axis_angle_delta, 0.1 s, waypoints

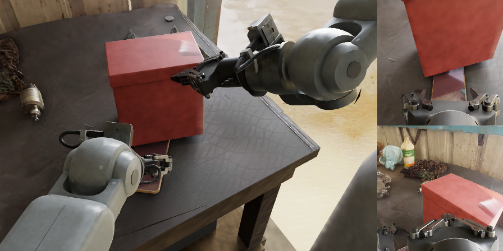R 498 -7 214, 79 31 -53, 37 -93 0, 0. L 483 87 46, 50 -43 -75, -66 -75 0, 89. Camera 39 284 714, 53 -37 -76, -58 -82 0

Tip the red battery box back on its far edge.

right position: 1.0 0.8 -0.5; rotation: 0.26 -0.58 -0.77 2.5
left position: 0.6 -0.6 -0.6; rotation: 0.48 0.65 -0.59 0.9
